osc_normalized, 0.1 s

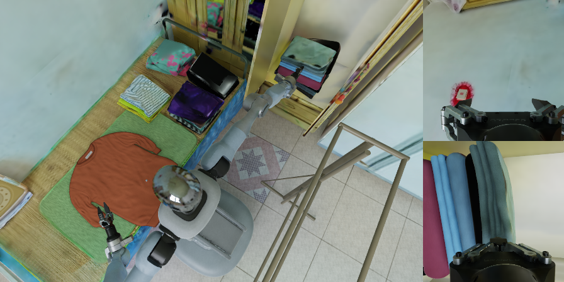R -92 -1143 297, -10 -97 -23, -3 -23 97, 0. L 414 232 305, 75 -54 38, 31 -22 -93, 102. Camera -170 87 1613, 21 -32 -92, -84 -54 0

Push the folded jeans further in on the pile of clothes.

[0.011, -0.012, 0.004, -0.001, 0.016, 0.008, 1.00, 0.000, 0.000, 0.000, 0.000, 0.000, 0.000, -1.00]
